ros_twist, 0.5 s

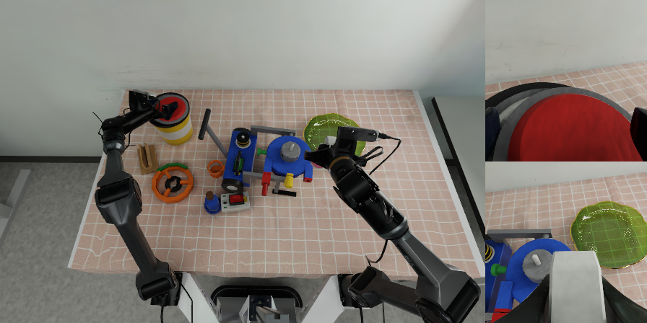R 318 -174 342, 75 -4 -65, -10 -99 -5, 27. L 602 346 196, 78 -52 -34, -46 -85 24, 101. Camera -42 36 947, 47 2 -88, 1 -100 -2

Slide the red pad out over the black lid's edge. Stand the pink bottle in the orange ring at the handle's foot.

right_twist: {linear: {x: 0.024, y: 0.111, z: 0.019}, angular: {x: -0.04, y: 0.01, z: 0.27}}
right_gripper: {position: 0.000}
left_twist: {linear: {x: 0.000, y: 0.000, z: 0.000}, angular: {x: 0.00, y: 0.00, z: 0.00}}
left_gripper: {position: 0.101}
